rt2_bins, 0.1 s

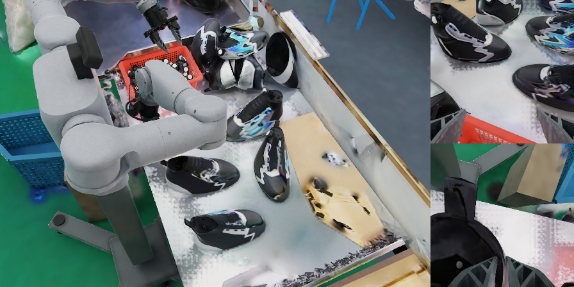R 165 179 96, -22 17 -96, -19 96 21, 6. L 349 368 233, 28 -69 -67, -93 -38 0, 57. Camera 67 -703 1146, 23 54 -81, 92 -38 0

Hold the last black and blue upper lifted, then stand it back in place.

0 128 128 132 128 128 128 255 128 128 128 128 128 128 76
